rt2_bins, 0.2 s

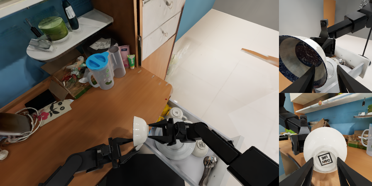R 340 -10 130, 0 98 19, 100 0 -1, 43. L 284 52 130, 30 -95 2, -96 -30 1, 40. Base. Camera 218 26 646, 50 2 -86, 1 -100 -2

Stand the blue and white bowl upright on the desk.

0 128 128 128 128 128 128 255 129 126 128 127 128 129 154 128 128 128
